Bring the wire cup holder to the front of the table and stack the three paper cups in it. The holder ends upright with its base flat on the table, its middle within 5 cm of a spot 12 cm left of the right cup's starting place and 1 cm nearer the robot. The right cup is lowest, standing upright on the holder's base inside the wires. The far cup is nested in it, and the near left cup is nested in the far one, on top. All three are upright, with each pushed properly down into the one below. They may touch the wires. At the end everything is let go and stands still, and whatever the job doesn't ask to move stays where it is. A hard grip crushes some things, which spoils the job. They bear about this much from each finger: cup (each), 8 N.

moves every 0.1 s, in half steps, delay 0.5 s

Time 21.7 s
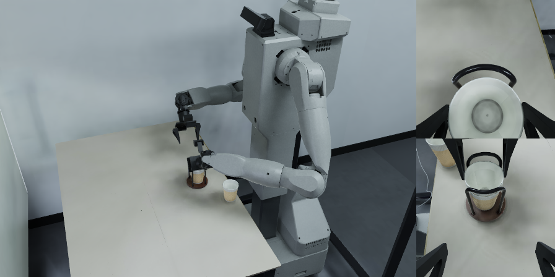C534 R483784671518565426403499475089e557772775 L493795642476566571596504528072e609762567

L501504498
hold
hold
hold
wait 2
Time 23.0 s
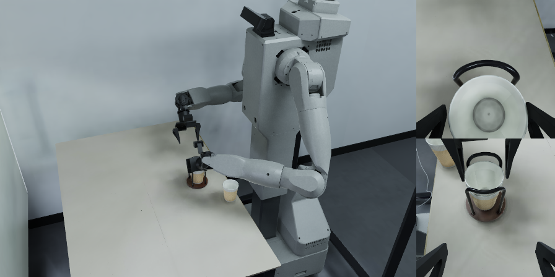C534 R483784671518564426403499475089e557772775 L493796641476567571596504529088e610761566

L572498445
L575508456500504494500
L557500469
L561498458
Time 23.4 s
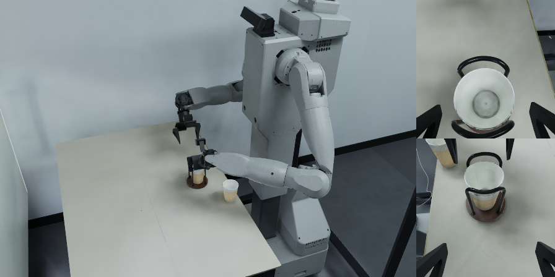C534 R483784671518564426403499475089e557772775 L499787632475566571595504530089e615757561

L556502456
L563504454
L563502460
L566506464501502496500
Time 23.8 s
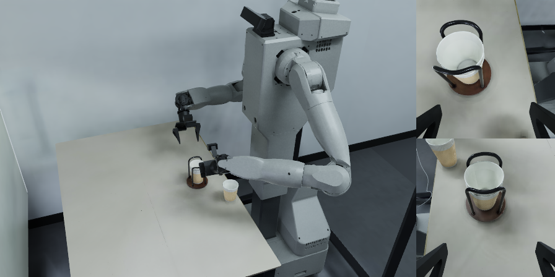C534 R483784671518564426403499475089e557772775 L513786622478566572596501529089e629745552

L550504473
L545504474
L540500478
L534520495
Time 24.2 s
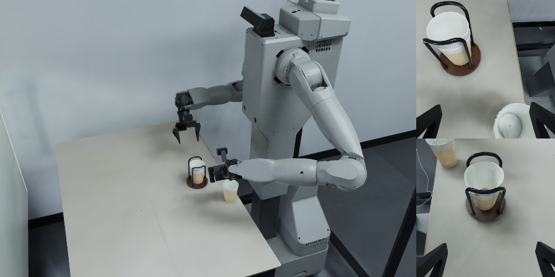C534 R483784671518564426403499475089e557772775 L522787612477567571596502529089e638734547

L527540507e514514514
L509540522e506540525
L497532527
L493514519
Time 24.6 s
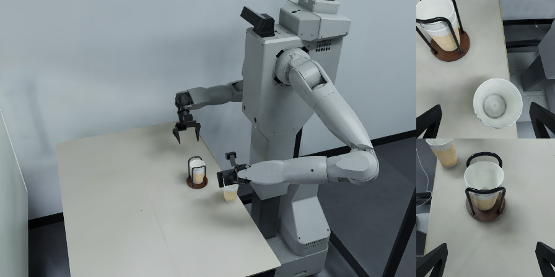C534 R483784671518564426403499475089e557772775 L530787605477567571595502530089e645726544

L488496504
L489490494
L493494495
L496496499
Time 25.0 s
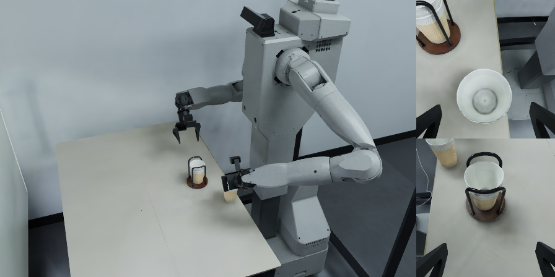C534 R483784671518564426403499475089e557772775 L535796608479567571596500528089e647726545

L496494499
L498496499
hold
L493516508
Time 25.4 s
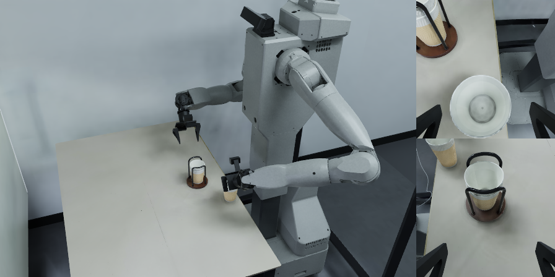C534 R483784671518564426403499475089e557772775 L534796609478566572596500529089e647729547

L486536514
L486534516
L491522518
L497510509501500498482
L496502501500500500482
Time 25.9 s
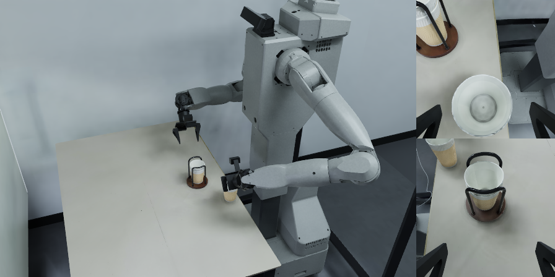C534 R483784671518564426403499475089e557772775 L533796609478567571596501528089e647730547

L496500499500500500490
hold
hold
hold
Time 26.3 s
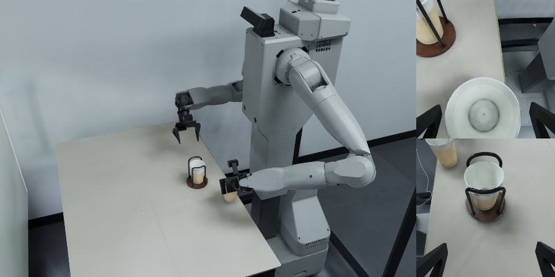C534 R483784671518564426403499475089e557772775 L532802612479566572596500528081e646735550

L497482503
L492462506
L482426515
L473398522
L459386532
L453388537
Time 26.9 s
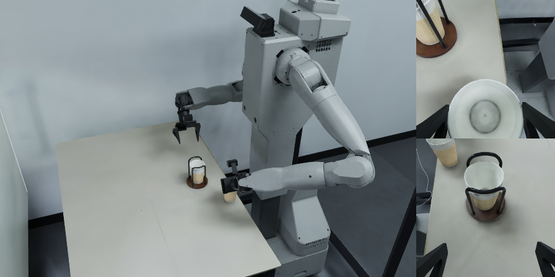C534 R483784671518564426403499475089e557772775 L531801612479567571596500529071e645735550

L446408540
L458442534
L460454537
L469466527
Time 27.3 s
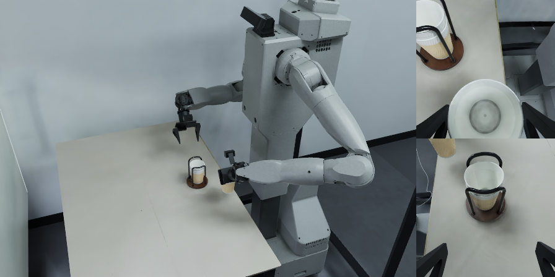C534 R483784671518564426403499475089e557772775 L527785615479568571596499529071e641734548

L458470534
L448474539
L453480538
L461486527
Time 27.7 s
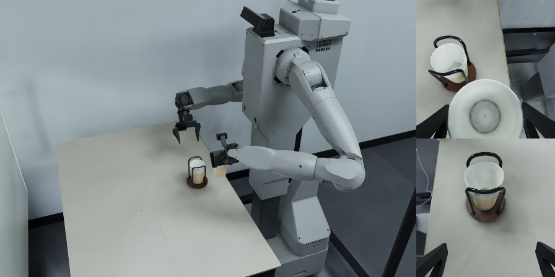C534 R483784671518564426403499475089e557772775 L518771622480567571596499529071e631739548

L480494510
L491498501
hold
hold
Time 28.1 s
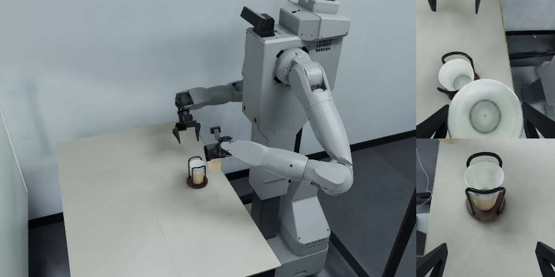C534 R483784671518564426403499475089e557772775 L511767630479567572596500528071e624744550

hold
L484500516
L467500529
L442498545502504501500
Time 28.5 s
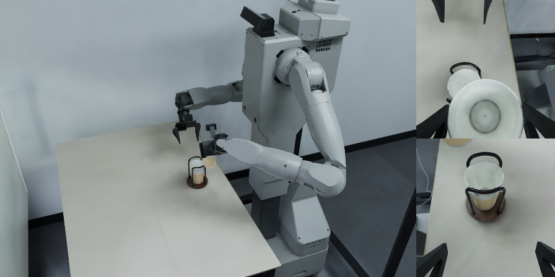C534 R483784671518564426403499475089e557772775 L508767630479567571596500528071e617749553

L430494554
L435504545501502503500
L451512536
L472542520
L487566508
L497582503
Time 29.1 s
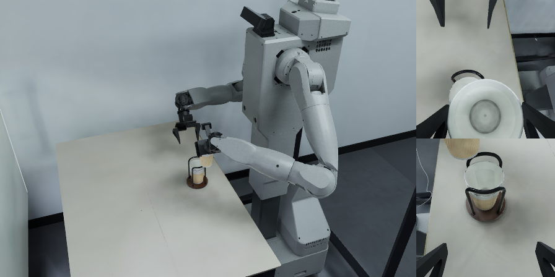C534 R483784671518564426403499475089e557772775 L500769637482567572596498526071e610753556

L503590503
L504574501
L502552505
L499532502
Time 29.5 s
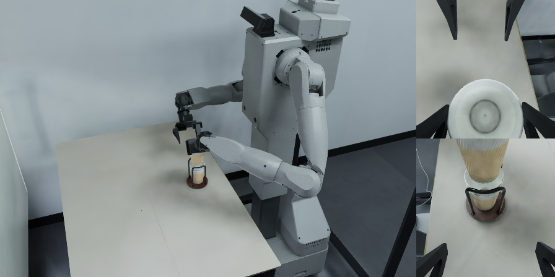C534 R483784671518564426403499475089e557772775 L493775642480567572597500526071e602758561

L499522502
L499514502
L500510500
L501508498
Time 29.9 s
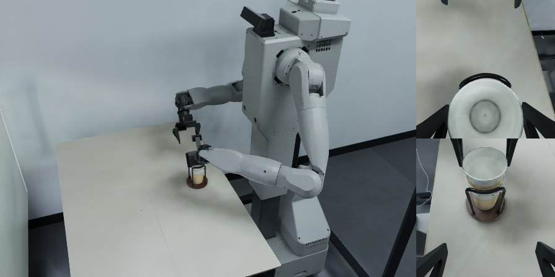C534 R483784671518564426403499475089e557772775 L493790642482567572597498526071e604760564

L501508498
L501508498
L501508498
L500508500
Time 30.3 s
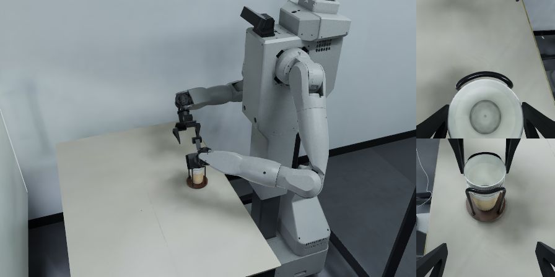C534 R483784671518564426403499475089e557772775 L493791642481566572597500525071e605760565

L500506500
L501506498
L501504498
L501504498
L501504498498502499519
L503502499498502499519
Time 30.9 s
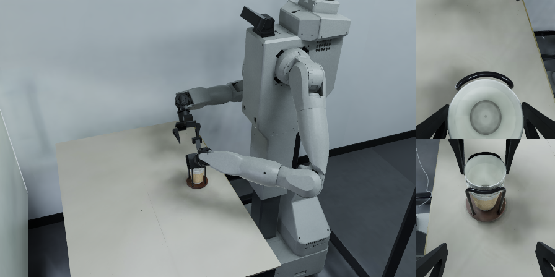C534 R483784671518564426403499475089e557772775 L493791642481566572597500526071e605761565

L505476493502502501511
L504454482
L510440453
L517436428
L524450409
L530466402
